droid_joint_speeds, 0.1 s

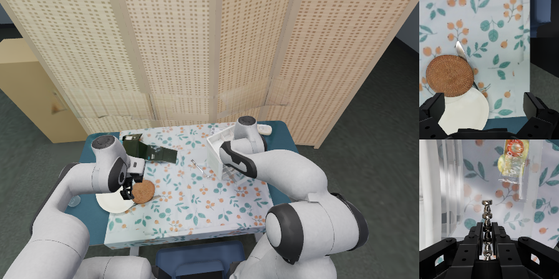R joints 52 -13 -49 -139 -12 128 25, 463 -233 219, -2 1 -100, -85 -52 1, 11. L joints -1 -41 0 -155 0 113 45, 327 247 295, 0 0 -100, -100 1 0, 85. Camera -92 -69 1140, 62 -2 -78, -4 -100 -1

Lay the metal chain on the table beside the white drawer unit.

[0.01, 0.01, -0.01, -0.01, 0.00, 0.01, 0.00, 1.00, 0.00, 0.00, 0.00, 0.00, 0.00, 0.00, 0.00, 0.00]
